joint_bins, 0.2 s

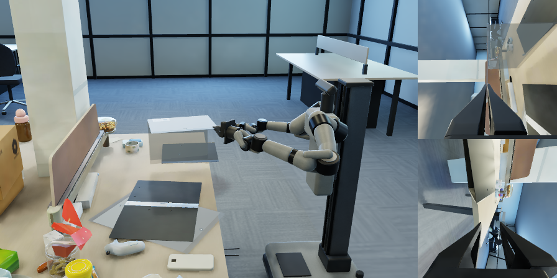R joints 43 61 56 -119 -19 -19 -18, 479 -460 70, 96 9 -25, 25 3 97, 36. L joints -31 65 -22 -130 -19 -6 -8, 567 72 283, 70 -72 0, 1 0 -100, 2. Torso joints 449. Base. Camera 697 1729 834, -6 -94 -34, -100 6 0

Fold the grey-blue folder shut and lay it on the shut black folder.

128 128 128 128 128 128 128 101 122 107 125 151 124 94 121 0 128 128 128 128
